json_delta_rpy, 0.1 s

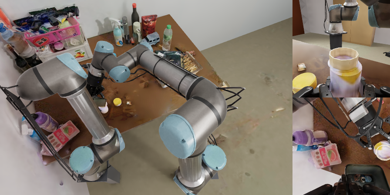R 300 303 252, -34 41 -85, 36 -77 -52, 4. L 353 279 43, -55 -75 -37, -81 59 0, 52. Camera -152 8 1055, 49 -1 -87, -2 -100 0

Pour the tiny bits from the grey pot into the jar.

{"right": {"position": {"x": -0.1, "y": -0.3, "z": -0.4}, "rotation": {"roll": -0.1, "pitch": -0.2, "yaw": 0.2}, "grip": 0.00}, "left": {"grip": 0.15}}
